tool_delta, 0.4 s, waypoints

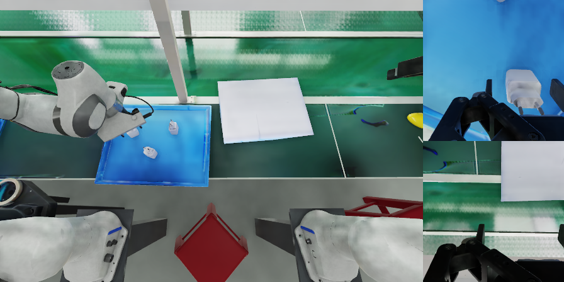R 433 314 277, -1 88 47, -100 0 -3, 88. L -322 669 304, 2 100 0, -86 1 -50, 72. Camera 713, 0 93 36, 100 0 0

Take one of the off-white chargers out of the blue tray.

L496503506498499501460
